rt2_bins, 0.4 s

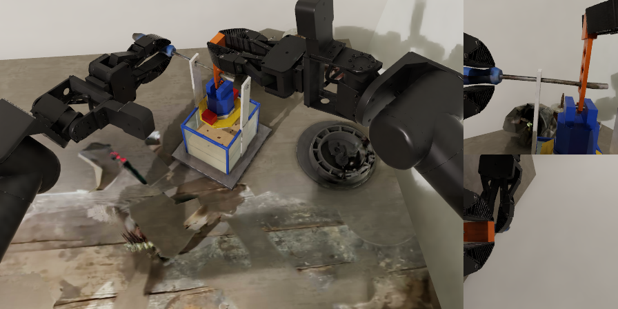R 620 152 325, 44 87 -21, 89 -45 0, 26. L 669 276 250, 88 -43 -18, -20 0 -98, 23. Camera 150 59 777, 50 8 -86, 15 -99 0

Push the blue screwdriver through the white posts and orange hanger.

0 128 128 128 128 128 128 255 126 123 128 128 128 128 255
